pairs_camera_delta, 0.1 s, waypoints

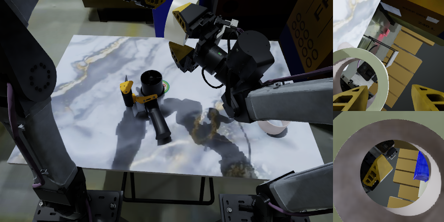R 21 -188 463, -73 -66 20, -7 35 93, 94. L -7 -281 452, 90 9 42, 27 -87 -41, 46. Camera 565, -1 -56 -83

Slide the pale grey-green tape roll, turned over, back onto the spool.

R: position x=+0 y=+0 z=+0 rotation rx=+0.0 ry=+0.1 rz=-0.4 grip=-4 | L: position x=+17 y=+13 z=+1 rotation rx=-0.3 ry=+2.8 rz=+2.3 grip=+1
